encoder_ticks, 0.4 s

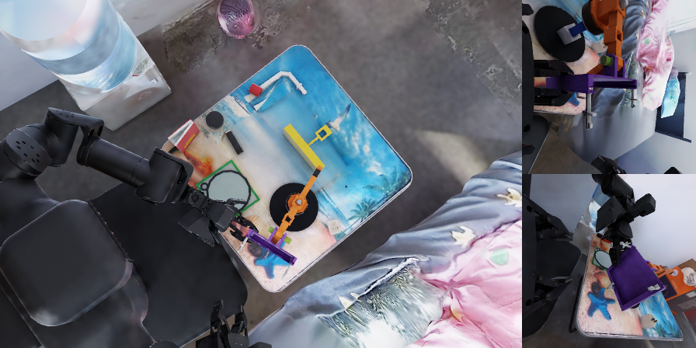R joints -37 -88 135 -117 -74 -43 15, 128 -246 159, 49 72 -49, 38 -68 -63, 59. L joints -8 27 -62 -109 18 29 -9, 289 -135 126, 28 -82 -50, -94 -33 2, 23. Camera 313 -153 1497, 7 9 -99, 78 -62 0
1626,1049,3584,720,1201,1557,2221,59,1952,2360,1341,813,2251,2376,1949,23

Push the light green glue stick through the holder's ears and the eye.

1640,1079,3591,745,1197,1524,2209,60,1952,2360,1341,813,2251,2376,1949,0
